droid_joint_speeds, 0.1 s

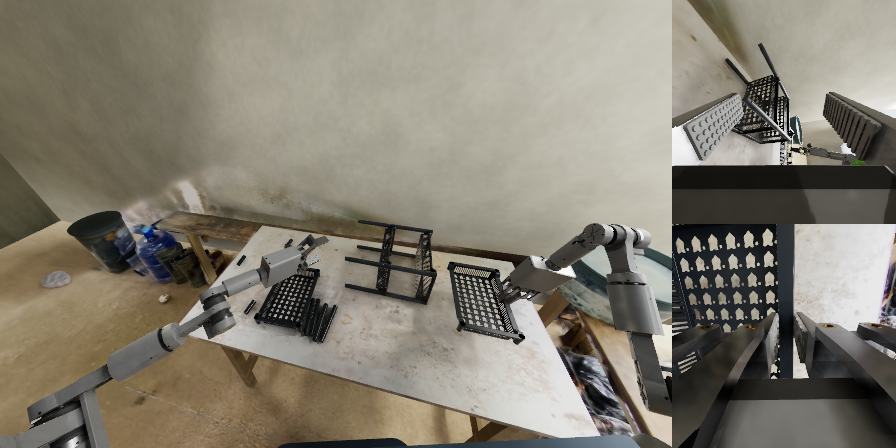R joints -88 72 133 -106 42 114 8, 486 -547 115, 21 6 -98, -28 -95 -12, 15. L joints 60 90 -52 -92 -2 23 -102, 588 33 266, 64 -75 -19, -10 -32 94, 78. Torso joints 26. Base. Camera 55 -1 748, 81 -2 -59, -3 -100 -2

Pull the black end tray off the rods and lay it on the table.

[-0.13, 0.18, -0.18, 0.24, -0.12, -0.49, -0.18, 1.00, 0.00, 0.00, 0.00, 0.00, 0.00, 0.00, 0.00, 0.04, 0.000, 0.000, 0.000, 0.00]
